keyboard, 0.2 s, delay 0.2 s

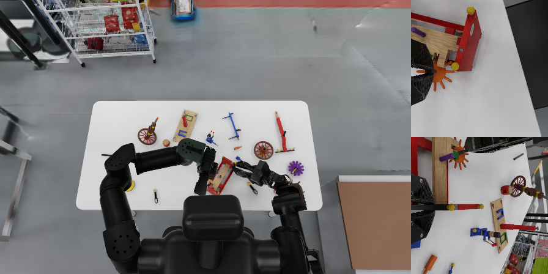R 130 1283 362, -74 50 45, 52 0 85, 8. L -2 1272 311, 0 100 0, -96 0 27, 5. Camera 1346, -1 93 37, 100 1 0

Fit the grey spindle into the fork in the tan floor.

R> x8 L> d4 r1 s3 x5
